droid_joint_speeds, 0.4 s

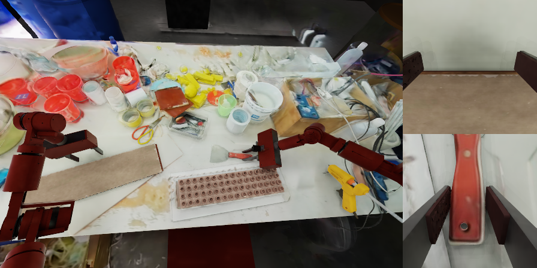R joints -11 71 -8 -60 109 53 -49, 494 -149 19, 8 49 -87, 99 -16 0, 34. L joints -141 -62 114 -61 -37 104 -22, 515 582 37, 1 0 -100, 29 -96 0, 94. Camera 257 136 739, 45 -9 -89, -6 -100 7

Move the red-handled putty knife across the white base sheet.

[0.00, 0.00, 0.00, 0.00, 0.00, 0.00, 0.00, 1.00, 0.06, -0.01, 0.00, 0.05, 0.02, -0.10, 0.02, 0.00]
